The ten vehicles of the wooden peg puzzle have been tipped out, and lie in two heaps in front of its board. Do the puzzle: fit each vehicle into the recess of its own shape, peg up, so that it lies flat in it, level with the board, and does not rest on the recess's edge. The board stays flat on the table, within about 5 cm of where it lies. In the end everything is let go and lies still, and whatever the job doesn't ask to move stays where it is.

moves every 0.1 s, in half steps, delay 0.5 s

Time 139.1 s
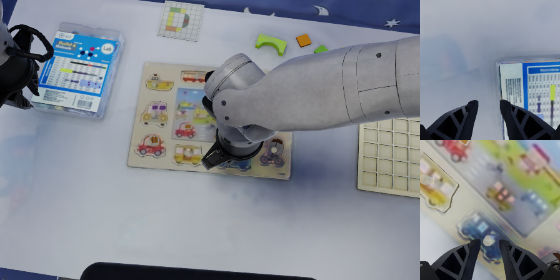C570 R514690313498600502577501564024e574579296 L422675334500600500525500597024e416548286

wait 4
R506474501e509484493
R516414498498502496500e526448479
R522368495e538422463
R514384496500498500500e532432464
R508446497e514468482
R502488500
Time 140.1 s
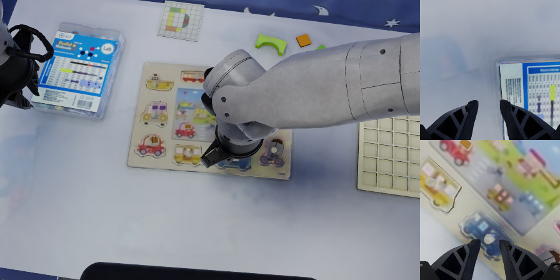C570 R513688313498600502577501564024e575576295 L422675334500600500525500597024e416548286

hold
hold
hold
hold
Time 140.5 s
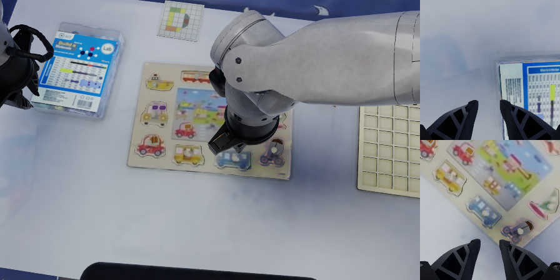C570 R517668311499600500577500564024e580566290 L422675334500600500525500597024e416548286

hold
hold
hold
hold
